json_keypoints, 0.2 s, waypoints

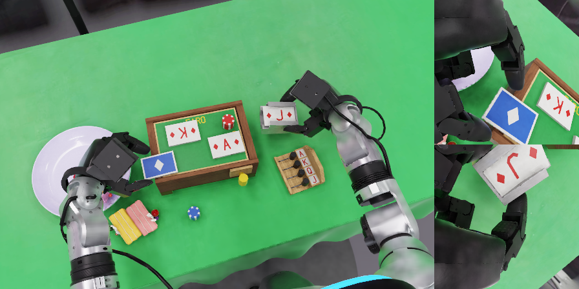R 369 -200 81, 17 63 -76, 95 -32 -4, 53, tips 12 49 133, 10 112 129, -32 41 64. L 350 102 105, -16 -75 -64, -98 18 4, 53, tips 1 -53 124, 1 -116 133, -39 -44 57. Camera 72 59 771, 38 -13 -92, -34 -94 0
{"right": {"points": [348.7, -275.5, 171.7, 334.9, -188.8, 82.1, 404.1, -211.8, 78.9], "thumb": [12.1, 49.1, 133.0], "index": [10.3, 112.5, 128.5], "middle": [-31.8, 41.4, 64.0]}, "left": {"points": [369.3, 191.5, 182.5, 314.4, 108.0, 106.6, 386.5, 95.2, 104.0], "thumb": [1.4, -52.9, 124.3], "index": [1.4, -115.9, 133.1], "middle": [-39.0, -43.6, 56.8]}}

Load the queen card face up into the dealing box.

{"right": {"points": [348.8, -275.4, 171.6, 342.9, -191.4, 81.7, 396.1, -209.1, 79.2], "thumb": [12.1, 49.3, 133.0]}, "left": {"points": [371.9, 193.8, 190.6, 315.4, 109.9, 114.1, 395.6, 96.1, 113.4], "thumb": [1.5, -53.2, 124.3], "index": [1.5, -115.6, 133.1]}}
